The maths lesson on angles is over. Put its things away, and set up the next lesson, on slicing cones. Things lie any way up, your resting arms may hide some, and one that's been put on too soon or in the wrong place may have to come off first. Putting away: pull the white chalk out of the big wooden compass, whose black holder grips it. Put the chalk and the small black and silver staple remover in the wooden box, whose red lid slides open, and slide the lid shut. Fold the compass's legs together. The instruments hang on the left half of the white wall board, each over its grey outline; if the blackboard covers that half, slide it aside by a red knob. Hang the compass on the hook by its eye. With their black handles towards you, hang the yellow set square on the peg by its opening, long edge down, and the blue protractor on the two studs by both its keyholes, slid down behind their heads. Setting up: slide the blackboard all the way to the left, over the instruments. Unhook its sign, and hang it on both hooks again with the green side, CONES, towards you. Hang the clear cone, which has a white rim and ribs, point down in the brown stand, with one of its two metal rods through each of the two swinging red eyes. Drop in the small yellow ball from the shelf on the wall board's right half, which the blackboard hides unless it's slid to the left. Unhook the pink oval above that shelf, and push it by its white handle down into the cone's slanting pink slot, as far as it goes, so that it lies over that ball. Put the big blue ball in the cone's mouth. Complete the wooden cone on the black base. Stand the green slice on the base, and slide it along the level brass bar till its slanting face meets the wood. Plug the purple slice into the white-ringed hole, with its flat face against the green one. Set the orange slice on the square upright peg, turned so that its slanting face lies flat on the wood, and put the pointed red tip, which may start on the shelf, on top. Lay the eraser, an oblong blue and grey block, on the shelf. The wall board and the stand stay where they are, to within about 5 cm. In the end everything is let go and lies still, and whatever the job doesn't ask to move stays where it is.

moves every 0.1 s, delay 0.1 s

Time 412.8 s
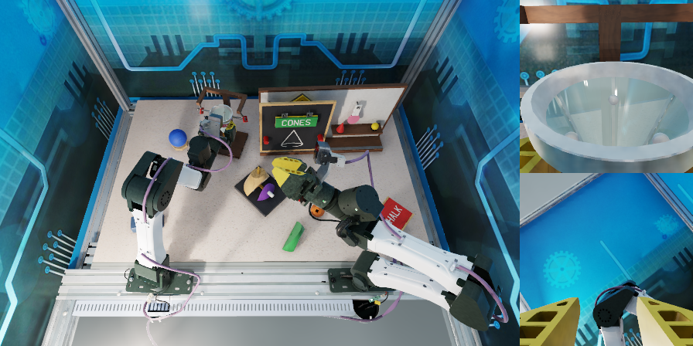C560 R511634335416456532501558581040 L470700422528499596596500472058

L498501498
L498501498
L498501498
L498501498
L498501498
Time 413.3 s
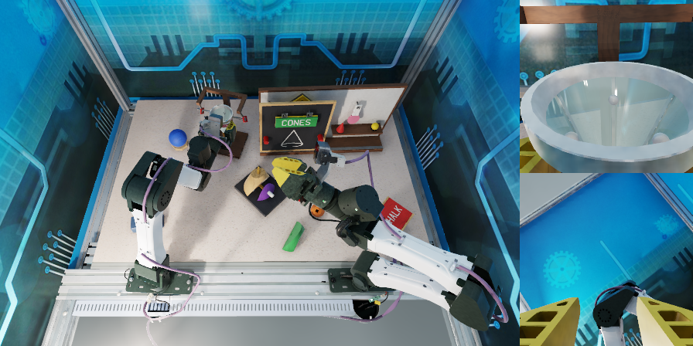C560 R511634335416456532501558581040 L470700422528499596596500472058

L498502499
L498501499
hold
hold
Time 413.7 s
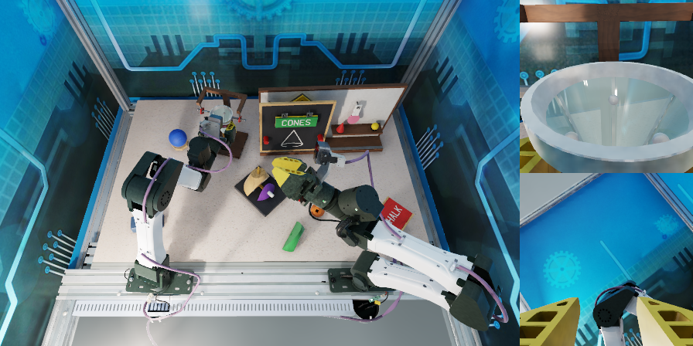C560 R511634335416456532501558581040 L470700421528499596596500472058

L499501500
L499502500
L500504500
L501506500
L501506500
L501507500
L501507500499498500514
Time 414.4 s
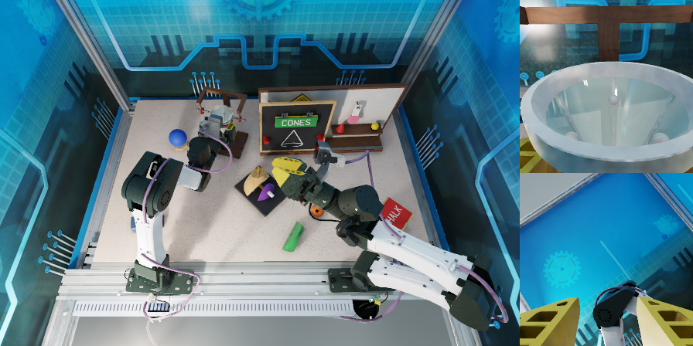C560 R511634335416456532501558581040 L470700421528499596596500472058

L501507500499498500514
L501508500498499500510
L500514500496499501500
L501518501494499502500
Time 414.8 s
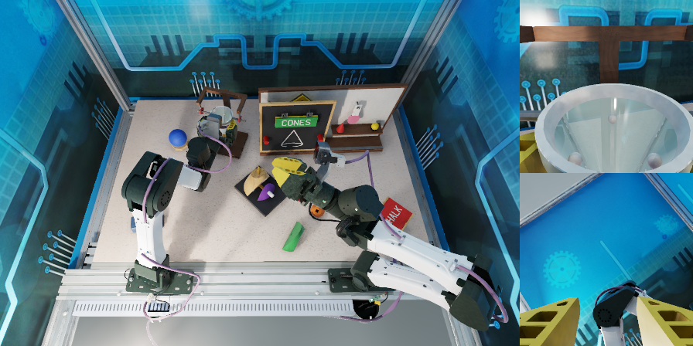C560 R511634335416456532501558581040 L470697421528494596596500472072

L501520500493499502500
L501520500493499502500
L501520501493499502500
L502520500493499502500
L501520500493499502500
L501520500493499502500
L501520501493499502500
L501520500493499502500
L501520500493499502500
L501520501493499502500
L501520501493499502500
L501520501493498502500
L501520501493498502500
L501520501493499502500
L501520501493499502500
L501520501493499502500
L501520500493499502500
L501520500493499502500
L502520500493499502500
L501520500493499502500
L501520501493499502500
L501520501493499502500
L501520500493499502500
L501520500493499502500
L501520500493499502500
L501520501493499502500
R503509505499503496500 L499512495495498501500
R505517509498505492500 L497504490498498500500
R518528519498512488509 L494506481497499501500
R529536526499516484509 L491504475
